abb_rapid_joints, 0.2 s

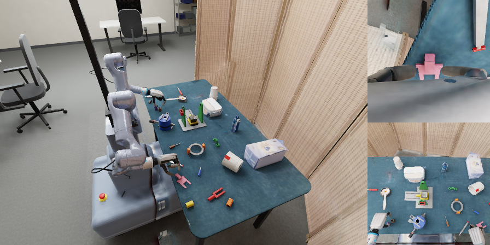R joints -5 -85 -19 -93 -91 94 -87, 194 -376 34, 23 -45 -86, 88 47 -1, 36, tips -9 106 114, -24 138 134, -28 82 82, -48 88 81, -64 89 70. L joints -6 -81 3 -117 68 78 48, 246 273 52, 0 -26 -97, 100 -2 0, 46, tips -16 101 114, -2 139 136, 8 89 66, 27 85 67, 45 85 61. Camera 66 -923 873, 24 73 -65, 95 -32 -1
T_ROB_R: MoveAbsJ [-4.8,-85.2,-19.4,-93.5,-90.9,94.3,-86.8], vmax, fine, tool0;
T_ROB_R: g_MoveTo 36.3;
T_ROB_R: Set_thumb [-8.9,106.1,113.5];
T_ROB_R: Set_index [-24.4,137.8,134.3];
T_ROB_R: Set_middle [-28.0,81.9,82.0];
T_ROB_R: Set_ring [-47.9,87.6,81.0];
T_ROB_R: Set_little [-64.2,89.4,69.9];
T_ROB_L: MoveAbsJ [-5.9,-80.9,3.3,-116.5,68.3,77.8,48.1], vmax, fine, tool0;
T_ROB_L: g_MoveTo 45.5;
T_ROB_L: Set_thumb [-16.4,101.3,113.9];
T_ROB_L: Set_index [-2.2,139.4,136.3];
T_ROB_L: Set_middle [8.2,88.7,66.3];
T_ROB_L: Set_ring [27.2,85.4,67.3];
T_ROB_L: Set_little [45.0,84.7,60.8];

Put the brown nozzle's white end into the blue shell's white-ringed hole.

T_ROB_R: g_MoveTo 34.2;
T_ROB_R: Set_thumb [-8.9,106.0,113.6];
T_ROB_R: Set_index [-24.4,137.9,134.3];
T_ROB_L: MoveAbsJ [-5.8,-83.4,3.3,-113.8,68.3,77.8,47.7], vmax, fine, tool0;
T_ROB_L: g_MoveTo 43.0;
T_ROB_L: Set_thumb [-16.4,101.3,114.0];
T_ROB_L: Set_index [-2.2,139.5,136.3];
